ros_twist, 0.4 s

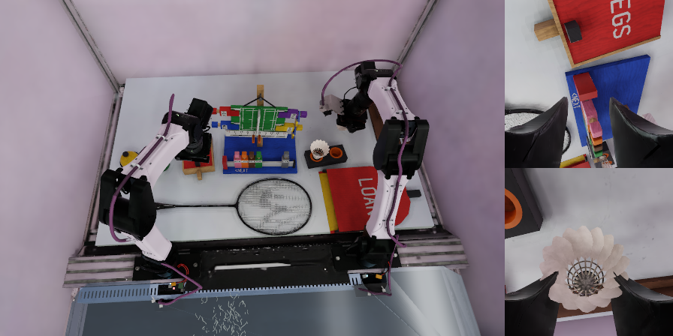R 446 -321 85, 11 24 -96, 99 -8 10, 44. L 331 182 125, 29 13 -95, 95 -12 27, 40. Camera -184 38 978, 47 -1 -88, -4 -100 -2

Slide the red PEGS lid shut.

right_twist: {linear: {x: -0.038, y: 0.025, z: 0.032}, angular: {x: 0.57, y: -0.16, z: -0.34}}
right_gripper: {position: 0.015}
left_twist: {linear: {x: -0.015, y: -0.104, z: 0.028}, angular: {x: 0.46, y: -0.36, z: -0.36}}
left_gripper: {position: 0.040}
